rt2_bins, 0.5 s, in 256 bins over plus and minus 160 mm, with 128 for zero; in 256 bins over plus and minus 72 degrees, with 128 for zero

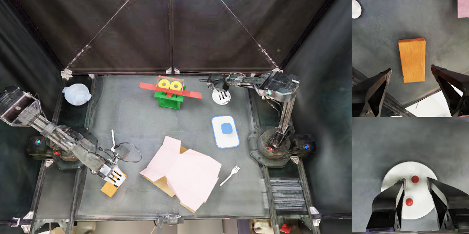R 276 -278 18, 11 -48 -87, -97 -25 1, 34. L -142 259 73, 1 1 -100, -58 -81 -1, 69. Camera -308 4 1033, 42 -2 -91, -2 -100 1

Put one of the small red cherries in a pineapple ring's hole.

0 127 126 127 128 128 128 255 128 128 128 128 128 128 13
